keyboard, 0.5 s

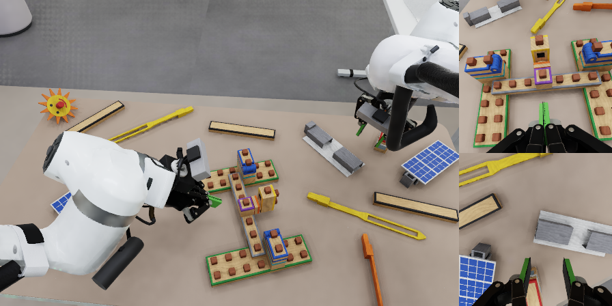R 349 634 575, -13 99 2, -77 -11 63, 48. L -34 644 392, 69 70 16, 23 0 -97, 0. Camera 738, 0 77 64, 100 0 0

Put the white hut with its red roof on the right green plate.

R> d42 r6 w28 i7 q6 l9
